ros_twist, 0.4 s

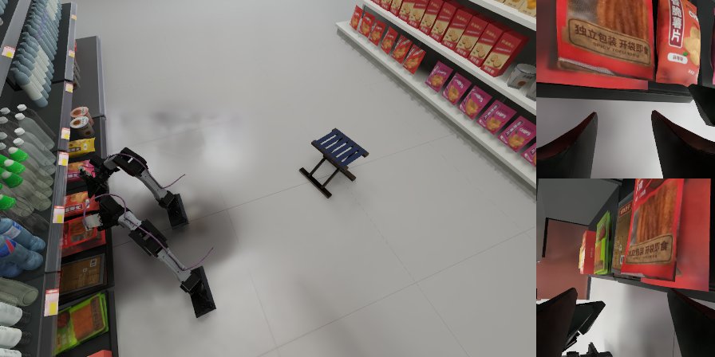R 369 -414 156, 80 56 -21, 4 -40 -92, 86. L 335 -251 146, 81 -37 -46, -2 -80 60, 49. Camera -166 713 1386, -25 -54 -80, -91 42 0

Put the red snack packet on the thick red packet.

finished: true
